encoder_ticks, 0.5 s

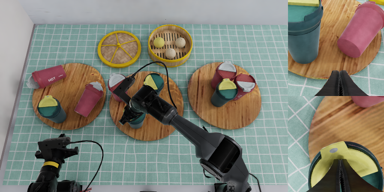R joints 49 112 -103 3 66 -2, 289 68 164, 20 26 -94, 78 -62 -1, 0. L joints 2 19 -16 0 35 -4, 179 316 158, 84 6 -54, 11 -99 6, 0. Camera 6 1 969, 39 2 -92, 2 -100 -1
2607,3327,876,2078,2797,2027,0,2074,2260,1867,2048,2447,2002,0

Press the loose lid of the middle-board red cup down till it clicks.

2525,3188,1001,2082,2791,2049,0,1945,2587,1577,2065,2571,1966,0
